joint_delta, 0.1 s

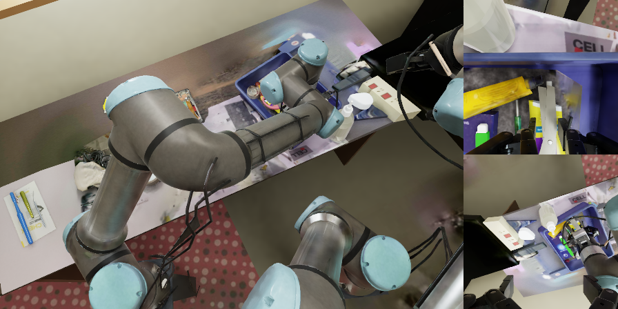R joints 44 -126 109 -95 -71 -42, 375 -373 433, 48 -2 -88, 1 100 -2, 87. L joints 34 -50 79 -119 -90 -88, 512 -219 41, 0 -1 -100, -53 85 0, 32. Camera -12 35 957, 39 -2 -92, -10 -100 -2

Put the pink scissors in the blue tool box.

L501494495511500501501
